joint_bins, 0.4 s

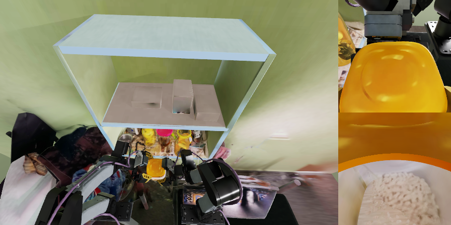R joints 21 90 15 33 -64 -40, 179 -4 74, -2 95 -30, 100 1 0, 81. L joints -12 66 28 -24 65 57, 175 39 143, 1 -93 -38, -100 -2 3, 88. Camera -105 -44 886, 67 0 -74, 3 -100 3

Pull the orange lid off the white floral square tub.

128 129 128 128 128 128 154 128 127 128 127 128 128 182
